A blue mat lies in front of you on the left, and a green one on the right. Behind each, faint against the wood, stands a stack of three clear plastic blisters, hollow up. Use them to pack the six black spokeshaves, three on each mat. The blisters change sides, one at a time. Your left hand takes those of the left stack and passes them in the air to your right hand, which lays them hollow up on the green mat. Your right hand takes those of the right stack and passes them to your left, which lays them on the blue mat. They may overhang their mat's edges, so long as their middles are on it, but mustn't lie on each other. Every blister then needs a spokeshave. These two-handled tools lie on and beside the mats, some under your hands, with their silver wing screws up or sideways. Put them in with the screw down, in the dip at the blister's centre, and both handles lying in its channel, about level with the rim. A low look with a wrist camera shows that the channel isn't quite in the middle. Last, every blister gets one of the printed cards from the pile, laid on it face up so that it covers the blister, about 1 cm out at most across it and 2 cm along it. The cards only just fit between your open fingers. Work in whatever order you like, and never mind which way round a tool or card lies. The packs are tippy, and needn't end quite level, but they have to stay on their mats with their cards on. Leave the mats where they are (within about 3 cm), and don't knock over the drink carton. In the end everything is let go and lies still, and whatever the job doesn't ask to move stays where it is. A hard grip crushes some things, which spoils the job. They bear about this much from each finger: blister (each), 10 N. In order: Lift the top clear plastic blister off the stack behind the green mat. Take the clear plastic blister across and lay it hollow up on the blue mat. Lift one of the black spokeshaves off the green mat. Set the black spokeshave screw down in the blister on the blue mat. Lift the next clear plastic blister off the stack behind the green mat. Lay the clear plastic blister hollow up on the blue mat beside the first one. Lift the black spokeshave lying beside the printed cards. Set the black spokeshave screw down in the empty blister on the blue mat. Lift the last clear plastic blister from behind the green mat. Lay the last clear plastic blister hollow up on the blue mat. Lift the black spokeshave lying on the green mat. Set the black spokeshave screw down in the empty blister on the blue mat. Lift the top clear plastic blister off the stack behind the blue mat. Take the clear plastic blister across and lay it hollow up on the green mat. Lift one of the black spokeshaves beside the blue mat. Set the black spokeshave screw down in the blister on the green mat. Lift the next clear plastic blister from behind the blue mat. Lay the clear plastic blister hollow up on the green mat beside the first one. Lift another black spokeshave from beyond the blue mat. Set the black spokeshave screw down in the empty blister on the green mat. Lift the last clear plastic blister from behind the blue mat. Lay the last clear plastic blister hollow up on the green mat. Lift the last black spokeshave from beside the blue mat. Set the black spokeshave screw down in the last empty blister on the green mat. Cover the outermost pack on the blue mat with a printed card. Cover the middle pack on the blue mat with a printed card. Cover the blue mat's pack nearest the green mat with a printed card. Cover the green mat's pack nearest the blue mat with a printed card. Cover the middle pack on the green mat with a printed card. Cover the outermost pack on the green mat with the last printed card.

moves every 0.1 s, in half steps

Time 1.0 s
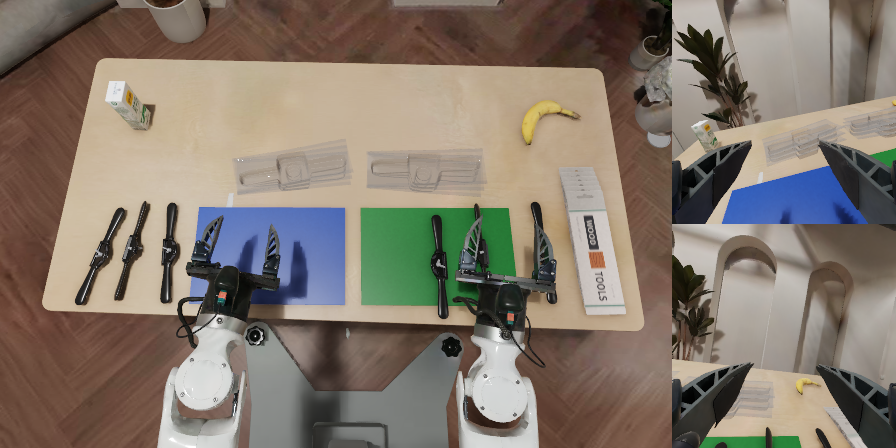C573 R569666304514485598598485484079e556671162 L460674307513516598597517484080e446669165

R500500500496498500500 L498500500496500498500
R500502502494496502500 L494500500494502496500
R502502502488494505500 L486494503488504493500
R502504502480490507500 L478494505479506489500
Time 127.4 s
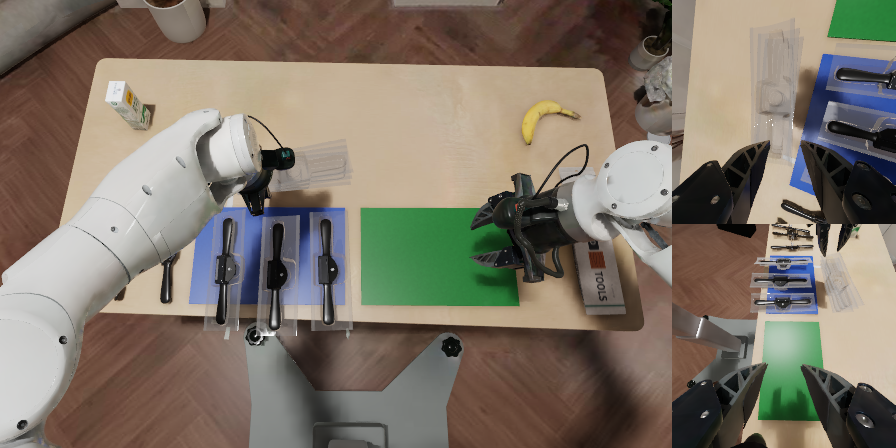C573 R553658294453588500501500600041e600573222 L463683331504597525521524405036e431589248

hold
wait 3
L500504500500500500492
L500508500500500500492
L502520504500502502495
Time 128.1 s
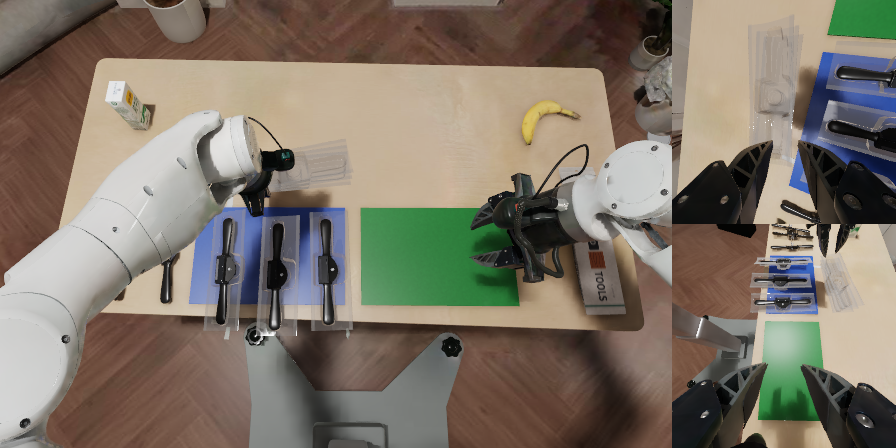C573 R553658294453588500501500600041e600573222 L463685331503597525520524405029e431590249

L504528506
L502534506
L500534506
L502526504
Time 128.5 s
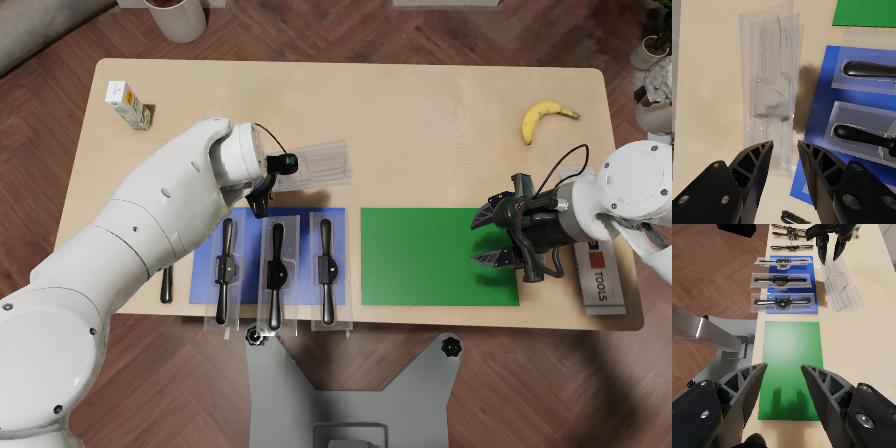C573 R553658294453588500501500600041e600573222 L463691332503597525519524405028e434594250

L502520504
L502516504
L502514504
L502512504
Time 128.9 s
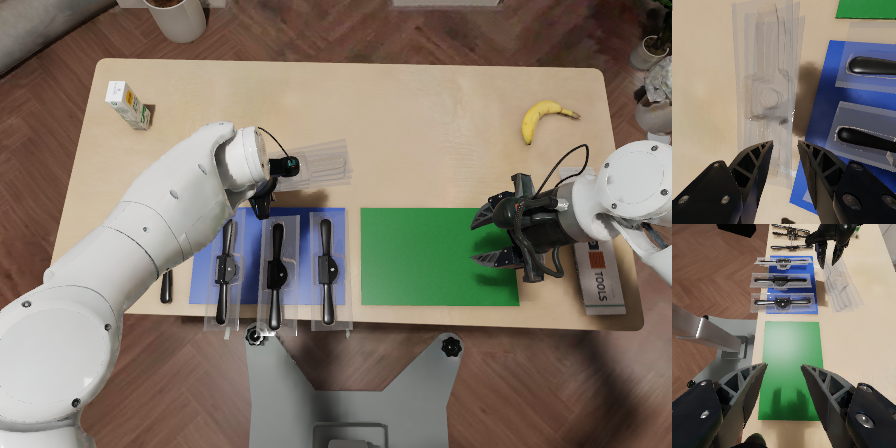C573 R553658294453588500501500600041e600573222 L463694333502597525519524405028e435597251

L502510504
L502510504
L502508504
L502508502
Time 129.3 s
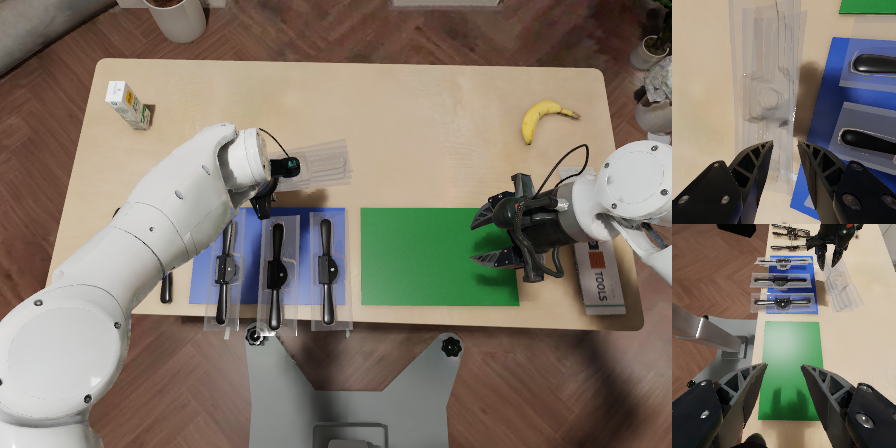C573 R553658294453588500501500600041e600573222 L463696333502597525519524405028e436598251

L502508502
L504504502
hold
hold
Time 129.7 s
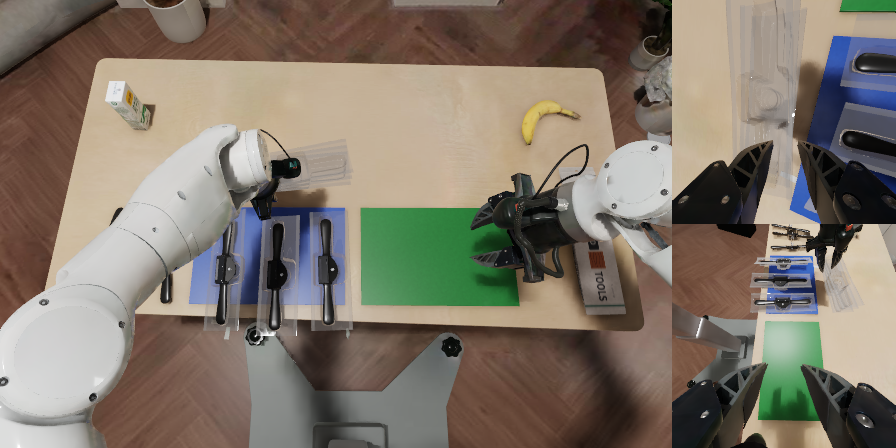C573 R553658294453588500501500600041e600573222 L463697334503597525519524405028e437599251

hold
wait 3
R496500500500500500523 L500500500500500500484
R490500499500500500523 L500500500500500500484
R476500500500500500513 L500500500500500500491
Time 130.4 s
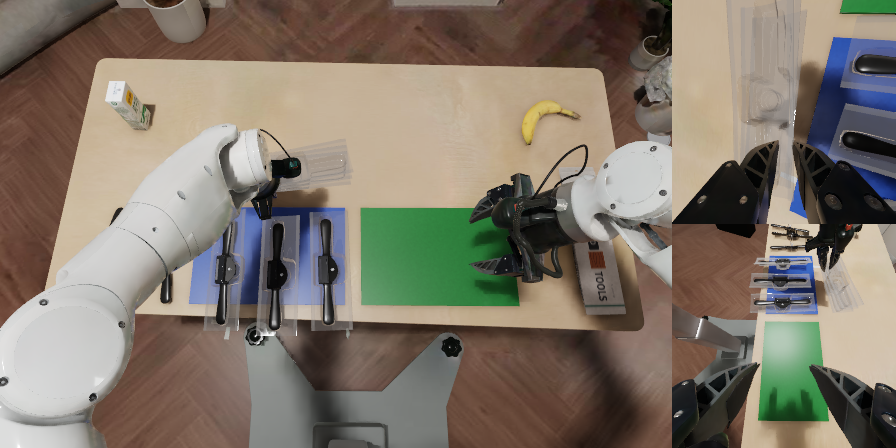C573 R552658294453588500501500600063e600572222 L464697334503597525519524405015e437599251

R464500500
R452500499
R446502497
R442502498 L500496500
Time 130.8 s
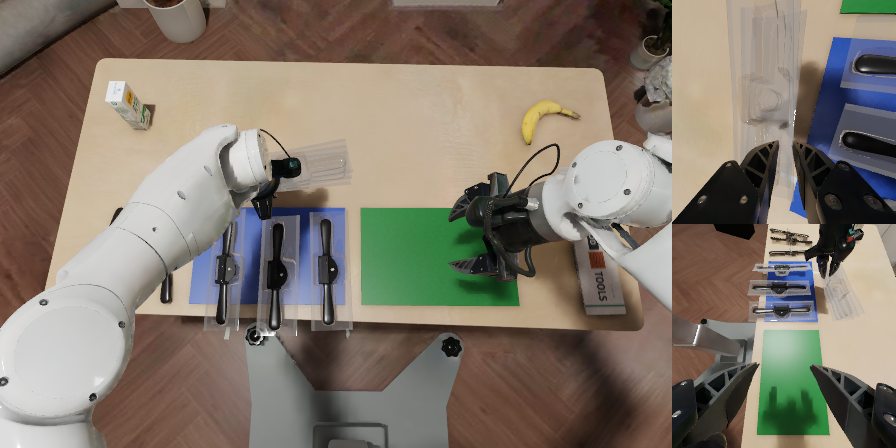C573 R543658294453588501502500600064e597572225 L464697334503597525519524405015e437599251

R442502498 L500494500
R442502496 L500482500
R442502496e485508515 L500474498
R444502498e487510515 L502464494500502498500
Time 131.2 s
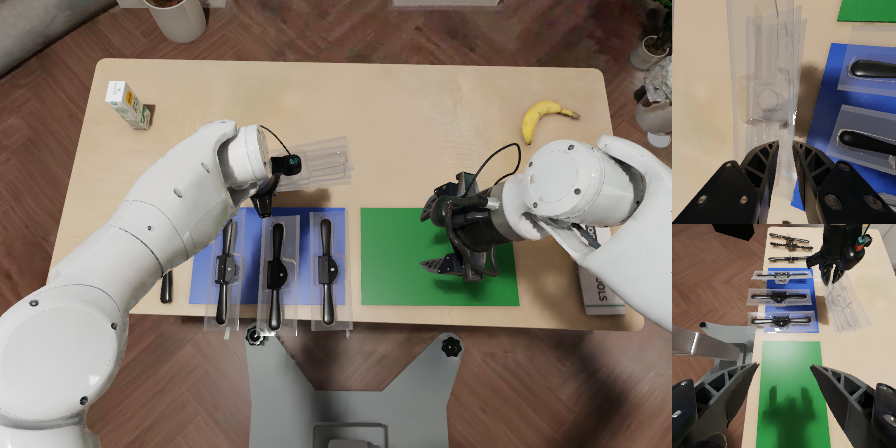C573 R532658294453588501502500600064e594572228 L464693333503597525519524405015e436596251

R446502497 L507462486
R456502497 L514468475502504496500
R462502496 L524476464501506492500
R472502496 L527484454499506490500
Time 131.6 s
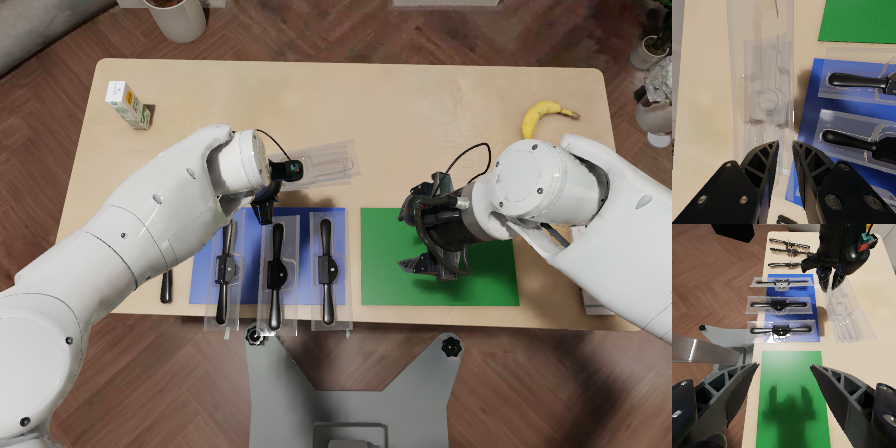C573 R524658294453588501501500600064e591572230 L468688328508596525517524404015e430591248

R480502497 L531486452501506490500
R486502497 L533490450501506488500
R486500499 L533490450499506488500e457502479
R486500499 L531490450499506490500
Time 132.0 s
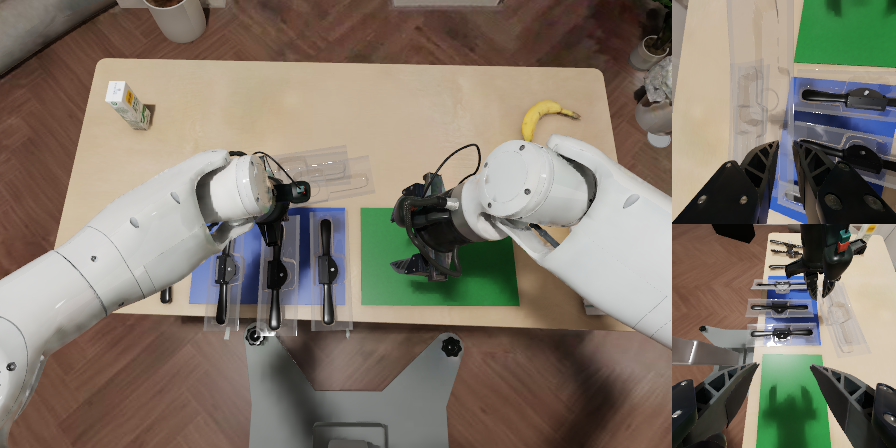C573 R522658294453588500501500600064e589572231 L474686318516595525515523404015e421589244

R486500499 L533490450501506490500
R492500499 L533492448501506490500
R496500500 L533490450501506488500
L531490450501506488500
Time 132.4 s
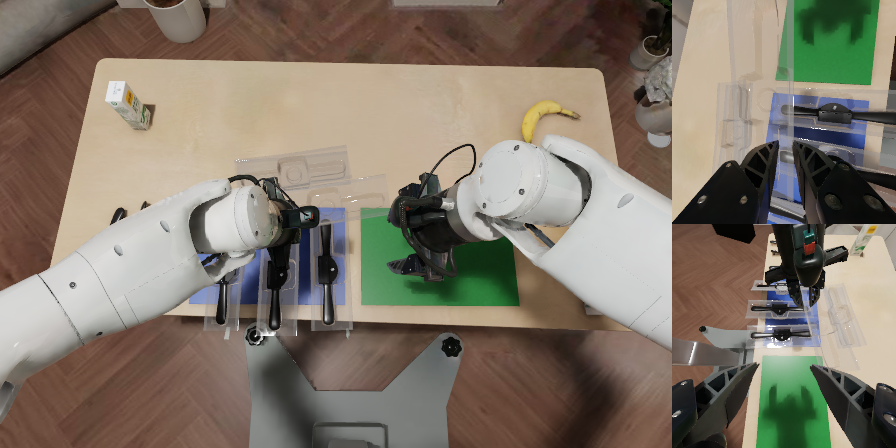C573 R521658294453588500501500600064e589572231 L481684308524594526513523404015e415590240

L531488452501506490500
L531488450499508490500
L531490450499508490500
L531490452501506490500e475516482
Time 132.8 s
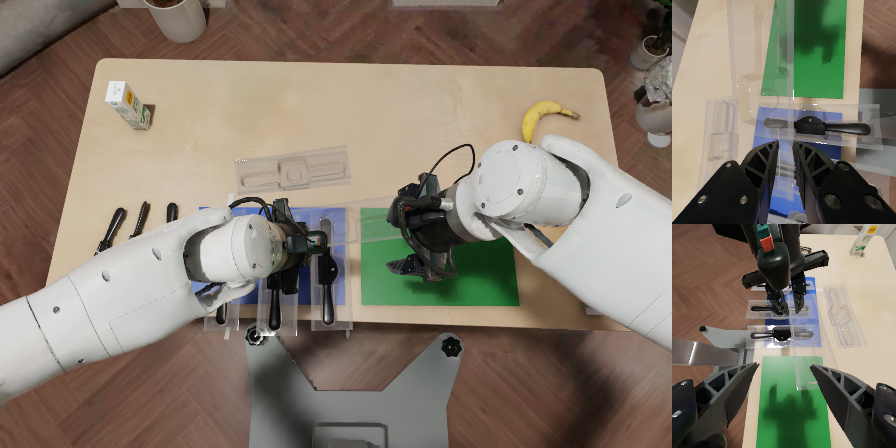C573 R521658294453588500501500600064e589572231 L487682298532591525510523403015e410590237

L529490456501504490500e477518483
L518496471500504494500
L514498475500504496500
L515496477502502494500
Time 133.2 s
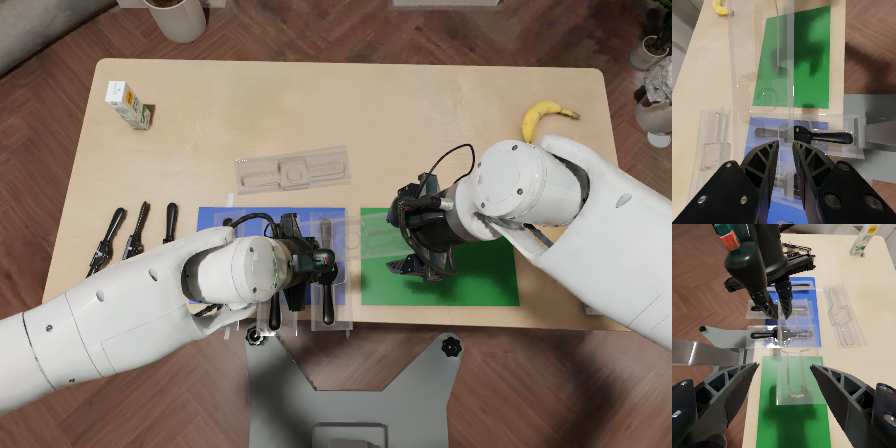C573 R521658294453588500501500600064e589572231 L491681292537590525509523403015e408592235

L513496477500502494500
L507498486
L507498488
L507498488500502498500
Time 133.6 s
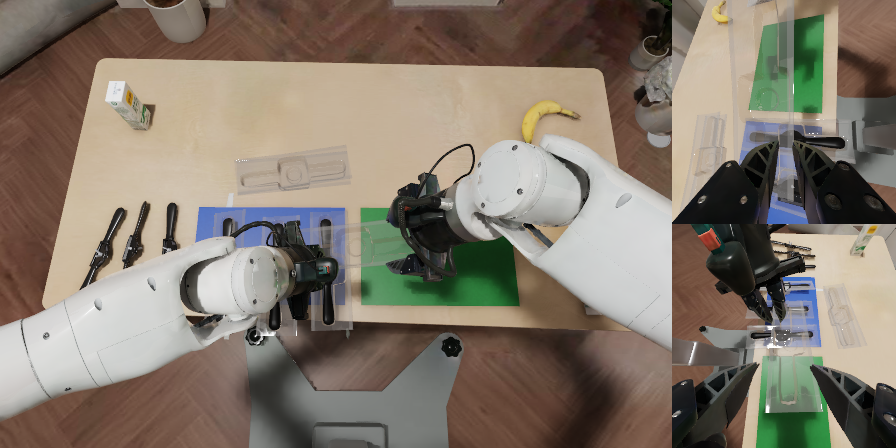C573 R521658294453588500501500600064e589572231 L493680289539589524509523403015e407592234

L505498488
L503498492500502498500
L505498492
L505498492502502498500
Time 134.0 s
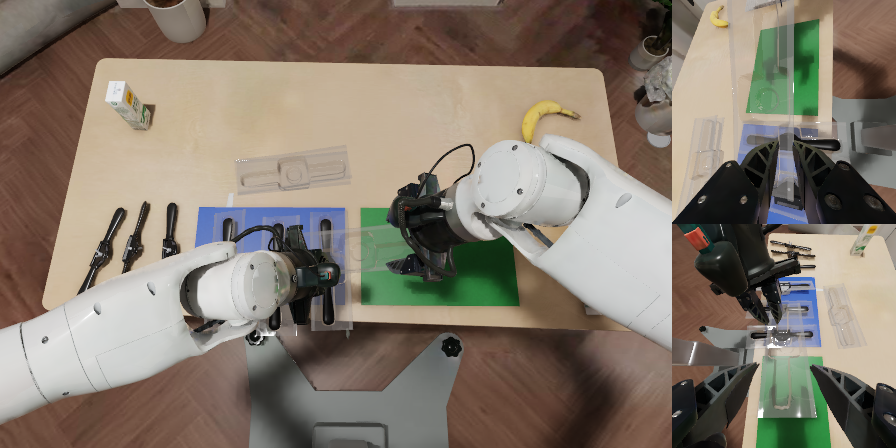C573 R521658294453588500501500600064e589572231 L494680287540588524508523403015e406593234

L505498490
L502500494
hold
hold
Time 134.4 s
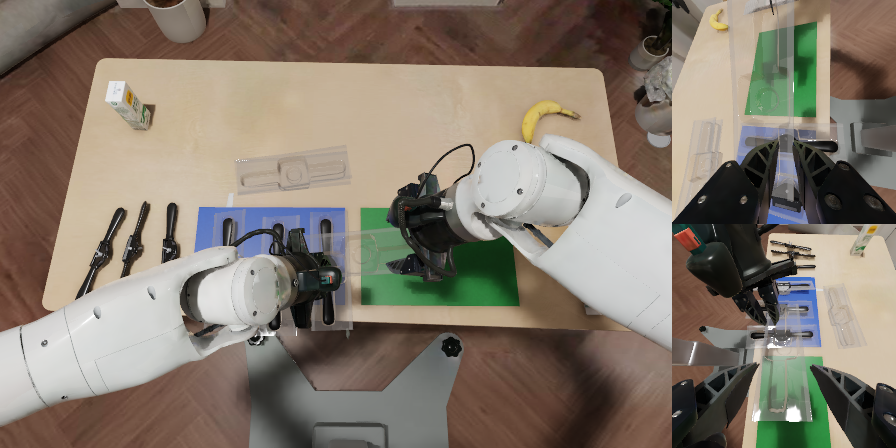C573 R521658294453588500501500600064e589572231 L495680286541588524507523403015e406593233

hold
R500504502502500500482
R500508504502500500482
R503518508500498502489
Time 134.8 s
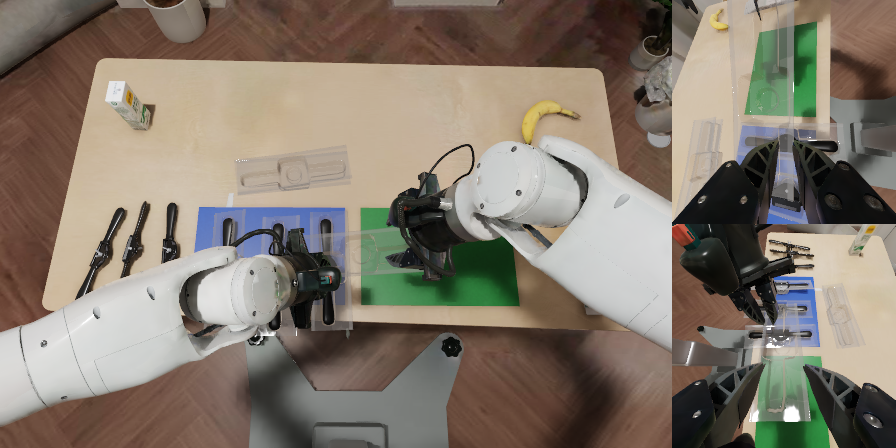C573 R521659295453588501501499600047e589573232 L495680286541588524507523403015e406593233

R505526514502498504500
R507532516
R509532513500498502500
R506526508
